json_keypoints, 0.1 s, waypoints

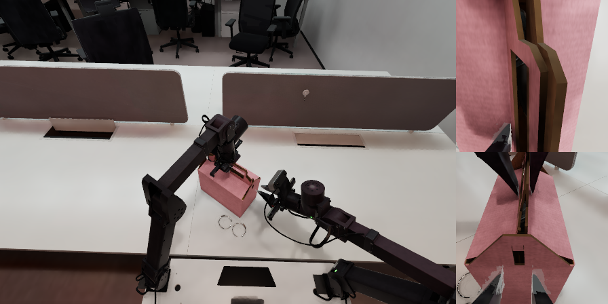R 251 -49 190, 55 75 -37, 81 -59 0, 23. L 340 72 192, 12 -8 -99, 79 -59 14, 20. Camera -100 75 817, 64 0 -77, 2 -100 2
{"right": {"points": [184.9, -138.3, 235.3, 233.5, -35.9, 190.5, 268.0, -61.3, 190.4]}, "left": {"points": [325.9, 81.6, 311.0, 355.9, 60.3, 195.0, 324.5, 83.7, 189.4]}}

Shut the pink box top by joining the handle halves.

{"right": {"points": [185.0, -138.7, 234.8, 233.1, -35.6, 190.8, 268.5, -61.6, 190.5]}, "left": {"points": [327.0, 80.9, 292.3, 348.3, 65.5, 174.5, 328.3, 80.4, 171.6]}}
